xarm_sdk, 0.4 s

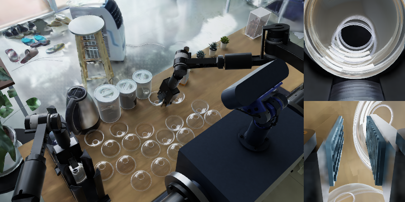R 593 -242 43, 36 -3 -93, 93 -9 36, 18. L 505 320 64, 1 2 -100, 6 100 2, 75. Camera -120 393 1114, 53 -42 -74, -62 -79 0
right.set_servo_cartesian([592.7, -242.0, 42.5, 159.0, 0.0, 84.5])
right.set_gripper_position(182)
left.set_servo_cartesian([505.1, 319.8, 63.5, 178.6, 0.4, 176.5])
left.set_gripper_position(752)

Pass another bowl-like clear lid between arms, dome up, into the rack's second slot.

right.set_servo_cartesian([592.6, -241.9, 40.5, 159.1, 0.0, 84.6])
right.set_gripper_position(193)
left.set_servo_cartesian([505.1, 319.9, 60.8, 178.7, 0.3, 176.5])
left.set_gripper_position(745)
